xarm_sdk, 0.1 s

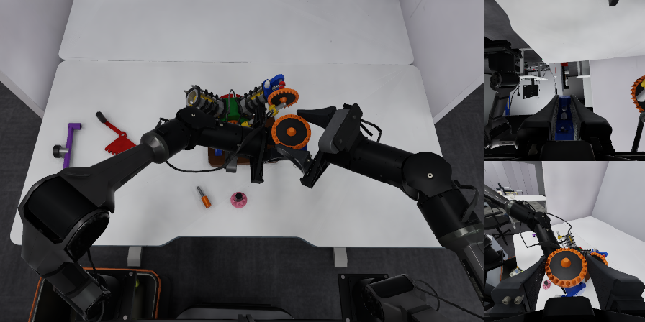R 273 -96 336, 51 77 -37, 85 -52 9, 71. L 284 -103 230, -2 -92 -40, 100 -5 6, 20. Camera -1 3 849, 39 -1 -92, 1 -100 2
right.set_servo_cartesian([273.3, -96.2, 335.7, 166.4, -67.6, 71.1])
right.set_gripper_position(607)
left.set_servo_cartesian([283.9, -103.4, 230.4, 170.8, 66.3, 78.5])
left.set_gripper_position(171)

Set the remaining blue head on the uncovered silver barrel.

right.set_servo_cartesian([275.8, -99.4, 324.9, 167.2, -67.2, 69.3])
right.set_gripper_position(260)
left.set_gripper_position(0)
